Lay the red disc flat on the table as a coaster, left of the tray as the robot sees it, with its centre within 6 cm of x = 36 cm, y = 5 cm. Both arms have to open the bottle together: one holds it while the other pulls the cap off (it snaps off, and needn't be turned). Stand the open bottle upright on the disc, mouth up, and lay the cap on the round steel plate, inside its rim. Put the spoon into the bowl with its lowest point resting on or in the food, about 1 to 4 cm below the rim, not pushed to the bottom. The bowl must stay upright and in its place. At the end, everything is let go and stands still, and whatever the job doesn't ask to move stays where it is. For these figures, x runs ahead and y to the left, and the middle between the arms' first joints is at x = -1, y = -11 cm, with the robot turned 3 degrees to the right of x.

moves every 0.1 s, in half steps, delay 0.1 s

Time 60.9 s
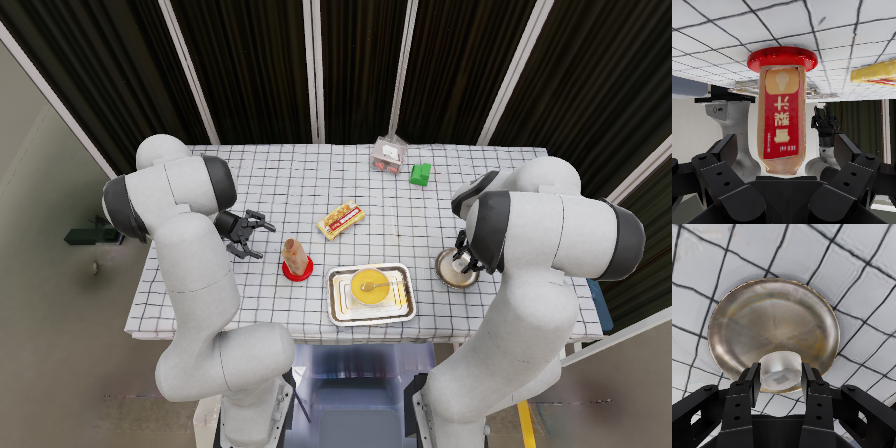C558 R593767383472595486542499409034e574618324 L452753393591526468534498594085e429639356

R499534504
R499520504
R499510504504500503526
R497506505504500503526
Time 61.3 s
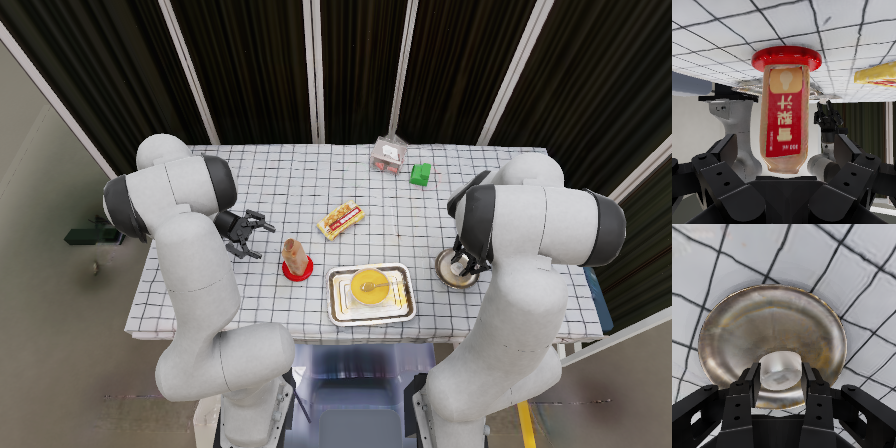C558 R594772383473595485543498410034e572620329 L451753393590526466535500594085e429639356

R497506504504500503526
R495506503504500503518
R496506501504500503509
R498506500
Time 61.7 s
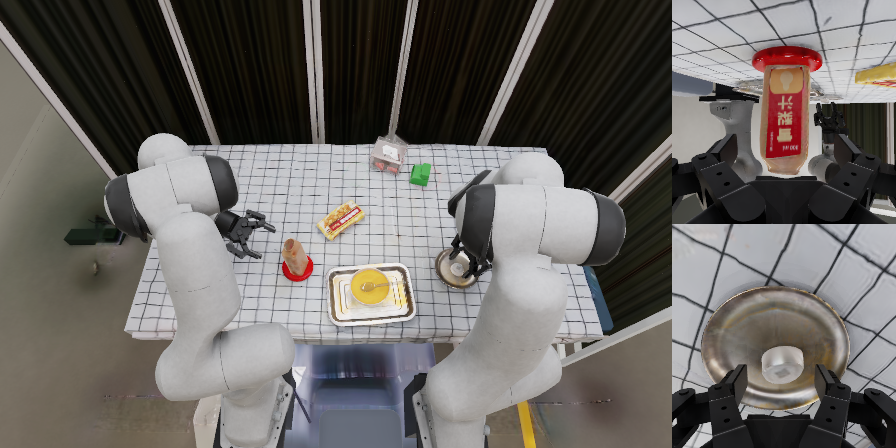C558 R593772384472595486543499410060e572620330 L451753393590527466536501593085e429639356

hold
hold
hold
hold
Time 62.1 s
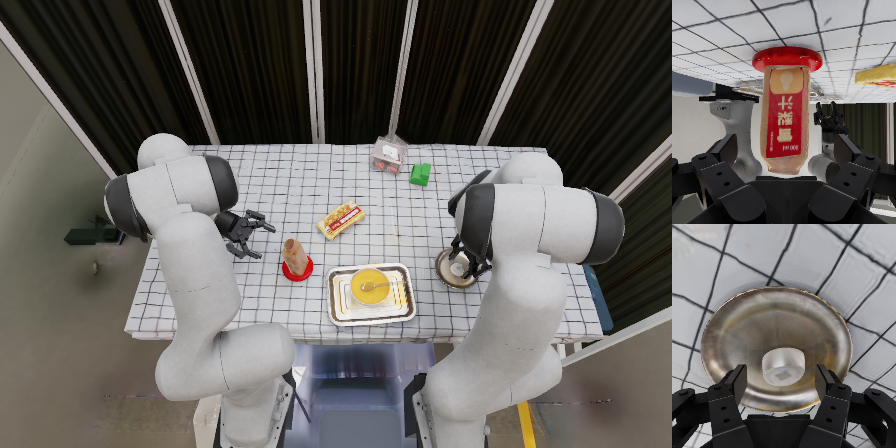C558 R593773384472595487543500410059e572621330 L451753393590527466536501593085e429639356

hold
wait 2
R498476498500500500525
R498454498500500500525
R498428498500500500522
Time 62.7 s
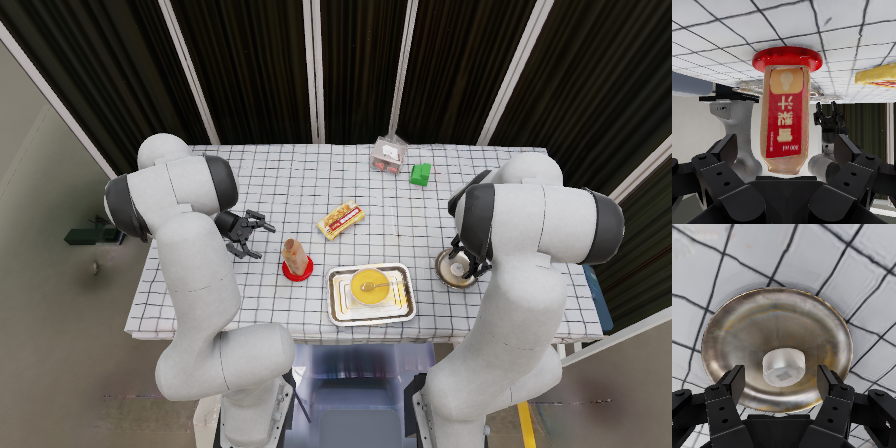C558 R593772384472595487543500410067e573620329 L451753393590527466536501593085e429639356

R496410497500502500513
R489404492500502502505
R484418487
R484430480
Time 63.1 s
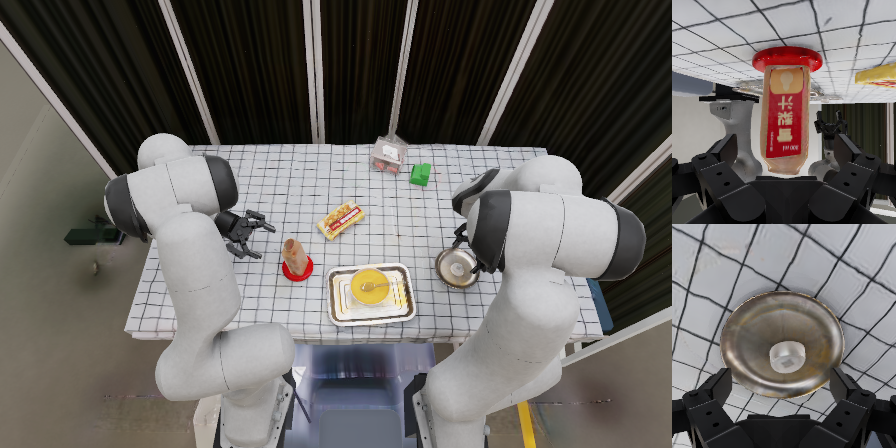C558 R595763386474596488544500410084e575617323 L451753393590527466536501593085e429639356

R484442478497502504500
R486450479495502503500
R488456479495502503500
R490460481495502503500
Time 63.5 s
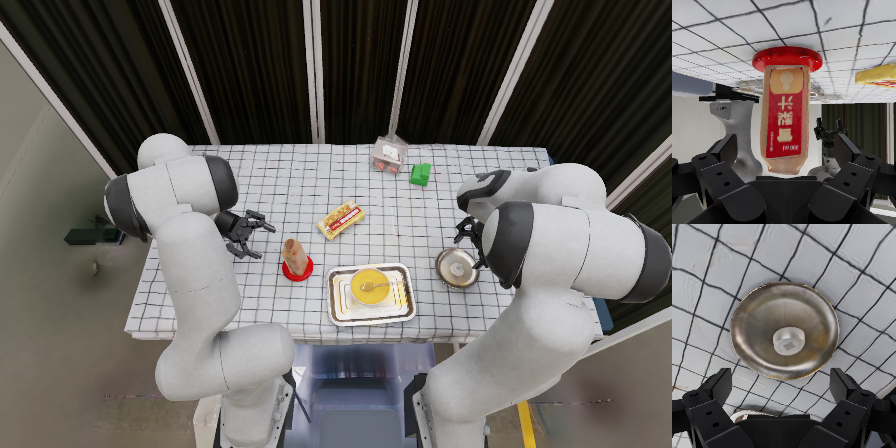C558 R594757386473596488544501410084e578614315 L451753393590527466536501593085e429639356

R492464480
R492466480
R492466480
R492470480
